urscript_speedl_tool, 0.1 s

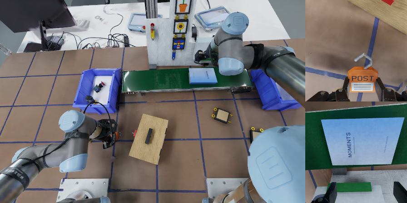R 259 626 521, 1 95 31, -100 0 4, 86. L -253 747 138, 16 99 0, 23 -4 -97, 43. Camera 814, -5 91 41, 100 6 0

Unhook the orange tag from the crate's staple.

speedl(in_tool([0.000, 0.000, 0.000, 0.00, 0.00, 0.00]), a=5) # right
rq_move(3) # right
speedl(in_tool([-0.079, -0.012, 0.012, -0.10, -1.01, -0.84]), a=5) # left
rq_move(163) # left
